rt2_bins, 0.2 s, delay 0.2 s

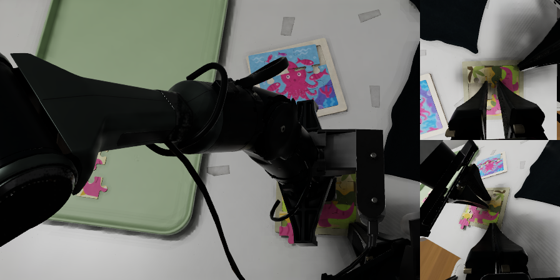R 155 -69 15, 66 46 -59, 29 -88 -36, 0. L 210 -34 17, 1 -34 -94, -100 1 -1, 15. Camera 1 0 709, 36 15 -92, 6 -99 -14

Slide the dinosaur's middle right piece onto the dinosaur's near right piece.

0 128 128 128 128 128 128 255 128 128 128 128 128 128 249
